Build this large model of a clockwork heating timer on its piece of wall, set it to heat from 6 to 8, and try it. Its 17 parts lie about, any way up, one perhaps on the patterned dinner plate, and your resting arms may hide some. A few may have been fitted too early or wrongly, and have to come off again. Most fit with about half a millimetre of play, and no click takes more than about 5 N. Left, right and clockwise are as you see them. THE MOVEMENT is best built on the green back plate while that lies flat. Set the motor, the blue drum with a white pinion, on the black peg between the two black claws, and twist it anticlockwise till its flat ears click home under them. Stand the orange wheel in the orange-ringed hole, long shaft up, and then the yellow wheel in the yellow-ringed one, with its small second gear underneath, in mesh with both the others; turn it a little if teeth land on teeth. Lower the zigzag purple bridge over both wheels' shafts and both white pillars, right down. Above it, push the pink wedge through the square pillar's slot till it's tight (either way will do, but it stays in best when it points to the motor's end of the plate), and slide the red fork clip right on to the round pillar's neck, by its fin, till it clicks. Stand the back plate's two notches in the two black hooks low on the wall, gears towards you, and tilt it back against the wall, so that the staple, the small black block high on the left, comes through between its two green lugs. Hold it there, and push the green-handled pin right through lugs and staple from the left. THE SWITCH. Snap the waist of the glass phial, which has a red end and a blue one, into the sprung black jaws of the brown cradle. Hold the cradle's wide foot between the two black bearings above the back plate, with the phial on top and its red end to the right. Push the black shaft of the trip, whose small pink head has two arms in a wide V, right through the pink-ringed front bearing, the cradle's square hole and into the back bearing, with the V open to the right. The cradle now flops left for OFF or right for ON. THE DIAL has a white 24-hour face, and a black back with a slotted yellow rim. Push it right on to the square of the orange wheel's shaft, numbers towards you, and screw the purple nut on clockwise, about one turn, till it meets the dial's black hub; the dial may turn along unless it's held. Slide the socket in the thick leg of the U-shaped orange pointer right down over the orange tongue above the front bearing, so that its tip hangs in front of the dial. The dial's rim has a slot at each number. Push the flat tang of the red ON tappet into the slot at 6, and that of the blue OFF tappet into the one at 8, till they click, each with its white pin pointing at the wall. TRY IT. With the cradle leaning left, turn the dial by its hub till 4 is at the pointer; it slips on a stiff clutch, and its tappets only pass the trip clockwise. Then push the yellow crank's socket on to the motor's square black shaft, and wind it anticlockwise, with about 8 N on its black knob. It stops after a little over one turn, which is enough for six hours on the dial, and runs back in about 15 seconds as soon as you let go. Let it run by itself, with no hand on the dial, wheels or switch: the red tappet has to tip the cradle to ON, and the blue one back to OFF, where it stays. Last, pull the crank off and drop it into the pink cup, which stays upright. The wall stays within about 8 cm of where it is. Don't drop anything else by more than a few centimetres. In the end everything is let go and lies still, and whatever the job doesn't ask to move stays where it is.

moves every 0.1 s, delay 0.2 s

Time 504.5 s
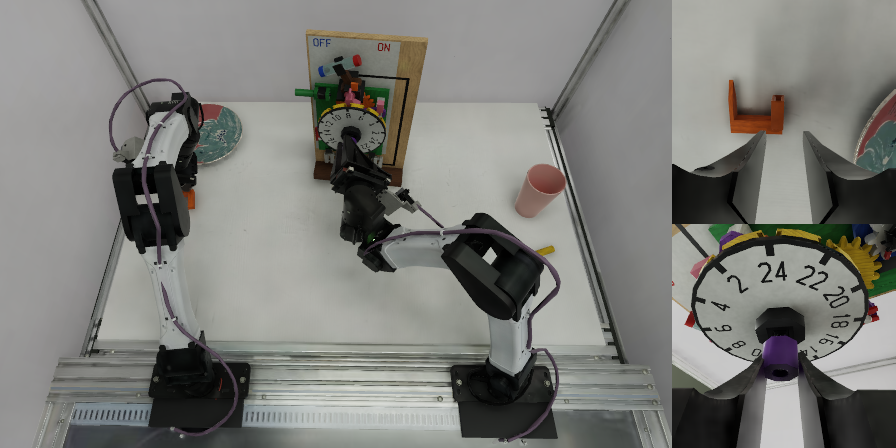C560 R507676403510497599455589507027 L405727413450586499485492599032

R504499502
R503499502
R503499499500501499530
R503499496500501499530
R501498494500501499523
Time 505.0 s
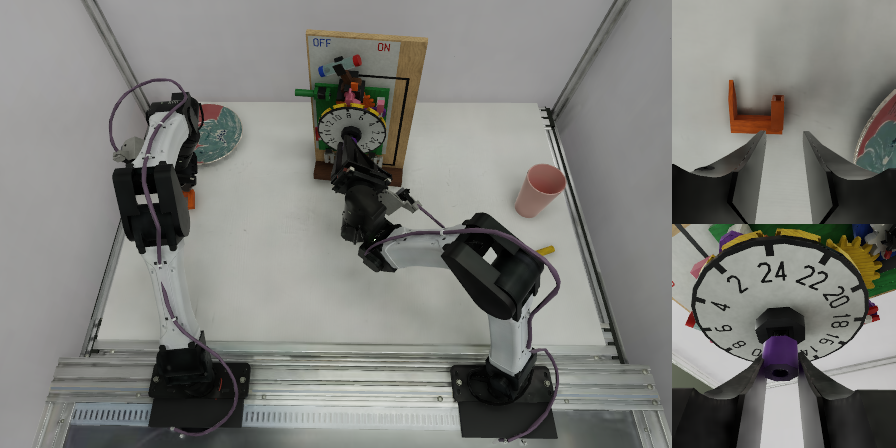C560 R508676403510497599455589507032 L405727413450586499485492599032

R494496490
R492493490
R492493491
R492493491
R492493492
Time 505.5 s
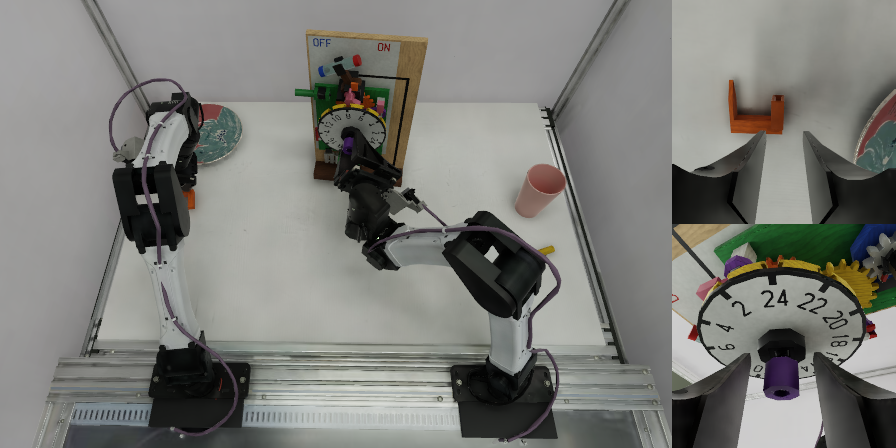C560 R511678404513498599456589508056 L405727413450586499485492599032

R493493492
R495493494
R498493497
R501495499
R501498500
